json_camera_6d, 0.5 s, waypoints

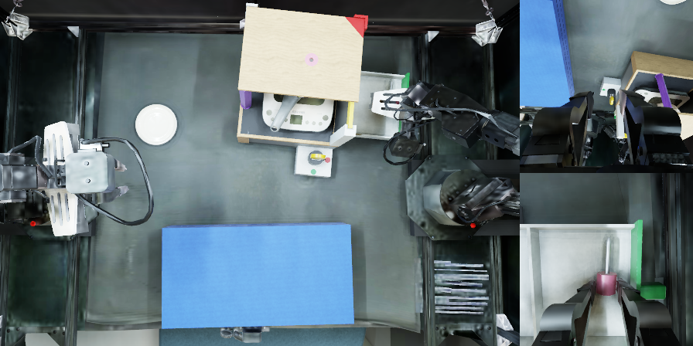R 316 -169 825, 0 -15 99, 100 10 1, 24. L -224 9 549, 47 1 88, -12 -99 7, 25. Camera 848, 2 -8 -100
{"right": {"position": [0.316, -0.169, 0.825], "rotation": [0.099, -0.983, -0.153, 0.995, 0.098, 0.013], "gripper": 0.024}, "left": {"position": [-0.224, 0.009, 0.549], "rotation": [-0.873, 0.135, 0.469, -0.117, -0.991, 0.069], "gripper": 0.025}}

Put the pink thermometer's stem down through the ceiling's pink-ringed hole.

{"right": {"position": [0.314, -0.175, 0.795], "rotation": [0.104, -0.981, -0.163, 0.995, 0.101, 0.025], "gripper": 0.000}, "left": {"position": [-0.224, 0.009, 0.550], "rotation": [-0.873, 0.138, 0.468, -0.118, -0.990, 0.070], "gripper": 0.026}}
